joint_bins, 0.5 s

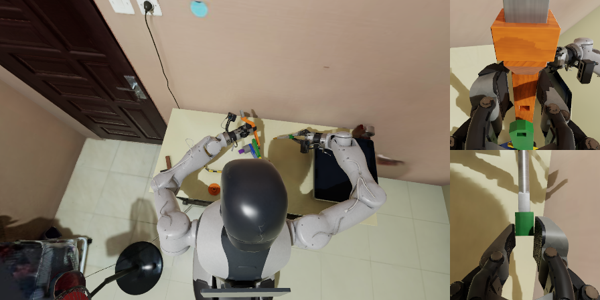R joints 5 -21 -19 -68 -87 -29 -57, 495 -327 149, 34 82 -46, 77 5 64, 20. L joints 34 -67 -26 -78 -9 -16 -11, 526 -94 206, 42 -91 -1, -61 -29 73, 27. Camera 26 56 1227, 34 1 -94, -1 -100 -1

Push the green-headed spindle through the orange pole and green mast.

130 85 124 173 104 139 91 0 128 128 128 128 128 128 128 0
